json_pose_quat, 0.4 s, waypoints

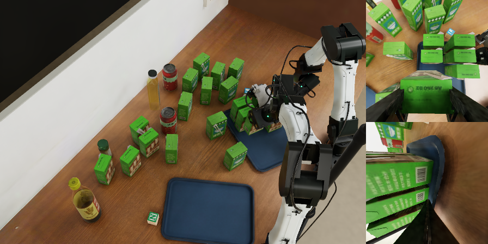R 251 -304 20, 34 81 -48, -17 -44 -88, 0. L 269 -128 157, 46 -26 -85, -47 -88 1, 53. Camera 78 580 1101, 33 -47 -82, -82 -58 0
{"right": {"position": [0.251, -0.304, 0.020], "rotation": [0.501, -0.844, 0.164, -0.103], "gripper": 0.000}, "left": {"position": [0.269, -0.128, 0.157], "rotation": [0.071, 0.933, -0.234, 0.264], "gripper": 0.053}}

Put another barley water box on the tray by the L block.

{"right": {"position": [0.240, -0.307, 0.010], "rotation": [0.479, -0.861, 0.152, -0.079]}, "left": {"position": [0.281, -0.144, 0.107], "rotation": [0.067, 0.930, -0.232, 0.276], "gripper": 0.031}}
